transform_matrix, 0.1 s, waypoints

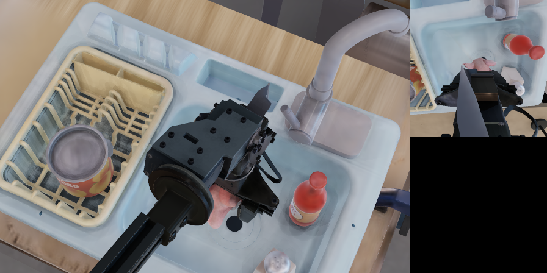R 295 -34 81, -1 0 -100, -8 -100 0, 37. Camera 97 -110 708, 36 18 -92, 45 -89 0
matrix: 0.996 -0.083 -0.009 0.295 -0.083 -0.997 0.004 -0.034 -0.009 -0.004 -1.000 0.081; gripper: 0.037

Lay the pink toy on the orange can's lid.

matrix: 0.994 0.110 -0.020 0.268 0.110 -0.994 -0.004 0.109 -0.020 0.002 -1.000 0.101; gripper: 0.000
